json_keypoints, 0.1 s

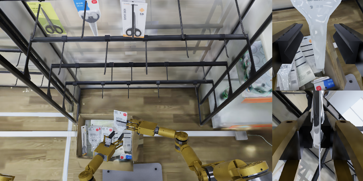R 389 52 519, 30 93 -21, -61 36 71, 7. L 317 63 501, 60 -34 -72, -35 -93 15, 44. Camera 68 -50 1909, 35 -1 -94, -5 -100 -1
{"right": {"points": [352.8, -60.0, 543.5, 397.4, 46.8, 509.3, 380.9, 56.4, 528.3]}, "left": {"points": [244.5, 103.7, 587.3, 305.8, 33.1, 505.6, 328.0, 92.3, 496.1]}}

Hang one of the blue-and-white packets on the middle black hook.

{"right": {"points": [352.8, -60.1, 543.5, 395.3, 48.0, 511.7, 383.1, 55.2, 525.9]}, "left": {"points": [235.0, 107.9, 596.9, 295.9, 36.9, 514.9, 318.6, 97.2, 505.5]}}
